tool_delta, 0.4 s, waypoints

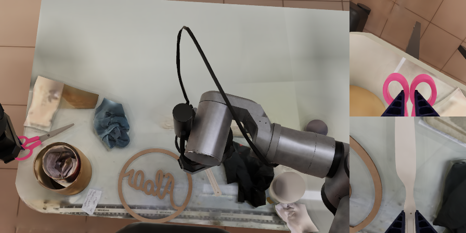R 76 983 174, 0 100 -1, 92 0 38, 13. L -378 986 220, 4 99 -10, -45 11 88, 13. Camera 1035, 0 96 29, 100 0 0

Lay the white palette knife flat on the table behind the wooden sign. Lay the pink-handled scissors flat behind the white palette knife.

R551461486501501550487 L480516418496501527487
